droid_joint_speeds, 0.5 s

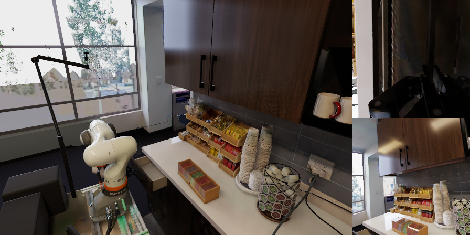R joints 95 83 -7 -79 -67 112 62, 232 513 -117, 91 -17 -37, -38 -4 -93, 13. Camera -129 -869 929, 46 81 -36, 87 -50 0

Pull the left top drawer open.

[0.01, 0.00, -0.01, -0.01, 0.01, 0.01, 0.00, 1.00]
